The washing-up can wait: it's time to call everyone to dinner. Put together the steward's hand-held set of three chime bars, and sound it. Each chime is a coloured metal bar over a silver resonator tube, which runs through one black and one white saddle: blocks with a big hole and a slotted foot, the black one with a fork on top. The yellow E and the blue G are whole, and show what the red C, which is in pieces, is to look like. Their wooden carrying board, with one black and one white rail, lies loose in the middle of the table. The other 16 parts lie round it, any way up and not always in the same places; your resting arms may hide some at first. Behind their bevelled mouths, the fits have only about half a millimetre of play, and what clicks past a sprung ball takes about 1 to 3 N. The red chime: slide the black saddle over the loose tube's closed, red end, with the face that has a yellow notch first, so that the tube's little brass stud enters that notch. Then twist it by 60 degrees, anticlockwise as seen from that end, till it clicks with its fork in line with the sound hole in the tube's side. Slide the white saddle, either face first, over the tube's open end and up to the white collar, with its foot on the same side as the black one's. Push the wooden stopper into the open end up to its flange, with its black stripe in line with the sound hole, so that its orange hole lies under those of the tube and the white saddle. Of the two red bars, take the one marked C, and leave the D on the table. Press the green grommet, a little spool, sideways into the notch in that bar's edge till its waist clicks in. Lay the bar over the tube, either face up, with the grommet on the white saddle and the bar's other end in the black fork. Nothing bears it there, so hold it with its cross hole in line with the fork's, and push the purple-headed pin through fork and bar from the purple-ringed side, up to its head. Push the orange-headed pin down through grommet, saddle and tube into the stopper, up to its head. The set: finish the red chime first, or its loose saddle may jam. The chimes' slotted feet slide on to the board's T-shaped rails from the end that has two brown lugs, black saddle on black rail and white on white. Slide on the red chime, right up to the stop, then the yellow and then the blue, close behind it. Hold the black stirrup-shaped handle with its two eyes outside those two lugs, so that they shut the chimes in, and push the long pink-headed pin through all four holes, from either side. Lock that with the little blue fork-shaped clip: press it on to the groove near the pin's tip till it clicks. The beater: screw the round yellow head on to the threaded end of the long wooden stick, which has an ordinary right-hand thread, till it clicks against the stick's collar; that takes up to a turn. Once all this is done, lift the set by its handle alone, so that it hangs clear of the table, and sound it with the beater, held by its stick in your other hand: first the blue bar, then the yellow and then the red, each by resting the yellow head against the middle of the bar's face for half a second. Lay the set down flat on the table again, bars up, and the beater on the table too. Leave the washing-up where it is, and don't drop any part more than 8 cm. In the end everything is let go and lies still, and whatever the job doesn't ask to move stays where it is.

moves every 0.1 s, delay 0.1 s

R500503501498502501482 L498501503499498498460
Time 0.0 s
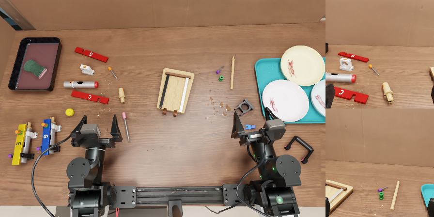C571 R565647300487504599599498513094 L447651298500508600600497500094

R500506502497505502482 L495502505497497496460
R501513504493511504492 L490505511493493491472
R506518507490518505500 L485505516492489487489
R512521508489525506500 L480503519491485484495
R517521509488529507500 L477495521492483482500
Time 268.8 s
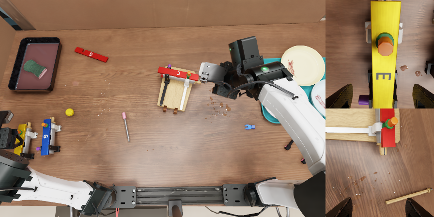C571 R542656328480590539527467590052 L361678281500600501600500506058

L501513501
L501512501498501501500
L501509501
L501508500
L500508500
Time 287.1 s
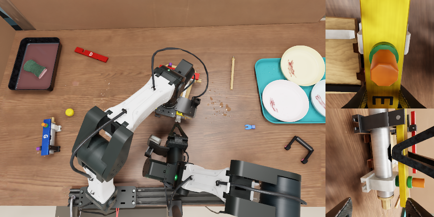C571 R507681295506538592519409536052 L502681312500600502474502404026

L498500500
L498500500
L498500500
L498500500
L498500499
hold
L499500501
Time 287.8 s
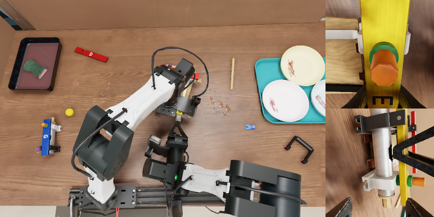C571 R507681295506538592519409536052 L502681313500600502473502404026

L499500502
L500500504
L500500505
L501500506
L502500507
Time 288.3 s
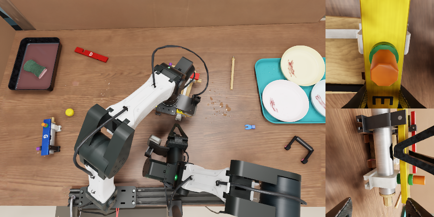C571 R507681295506538592519409536052 L502681314500600502473502404026

L502499506
L502499506
L501499504
L501499503
L501499502
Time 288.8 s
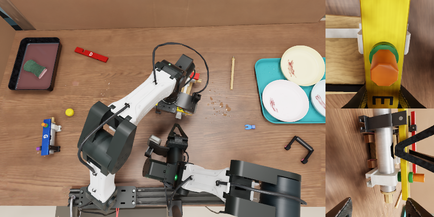C571 R507681295506538592519409536052 L503681316499600500474500404026

L500499502
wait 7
L500500501500500500514
L500501501500500500510
L501505503500500500507
L500512502
L499521502
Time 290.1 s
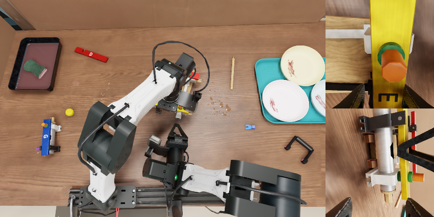C571 R507681295506538592519409536052 L503680317500600502473502404035

L499527501499499501500
L497526498
L494525495497500503500
L493525494495500504500
L492524496495500504500
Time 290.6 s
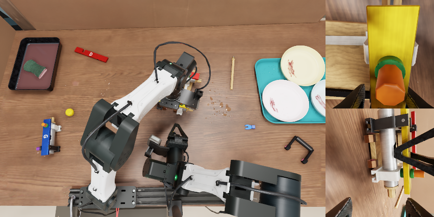C571 R507681295506538592519409536052 L506683321503600506473507404035

L492521498495499504500
L494515501496499504500
L497511503497500503500
L498509504497500503500
L497509502497500503500
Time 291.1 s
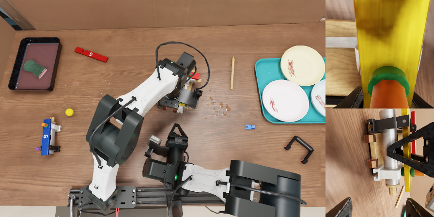C571 R507681295506538592519409536052 L506686323501600504473504404035

L495509499497500502500
L494510496497500502500
L495510495497499502500
L495510495497499503500
L495510495497499502500
